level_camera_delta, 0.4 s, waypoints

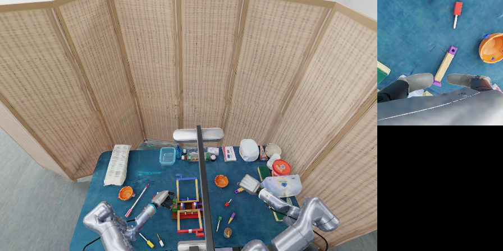R 340 1061 510, 4 99 13, -77 -5 64, 19, tips -10 101 115, -23 125 133, -28 81 85, -45 83 78, -63 85 73. L -75 1137 458, 87 48 -10, 11 2 99, 15, tips -6 94 115, 14 114 144, 16 84 79, 34 90 74, 51 88 66. Camera 1247, 0 72 69, 100 0 0

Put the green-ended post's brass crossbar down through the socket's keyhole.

R500500500500500500505t500500499i500499500 L499502500500556502485t500500500i500500500
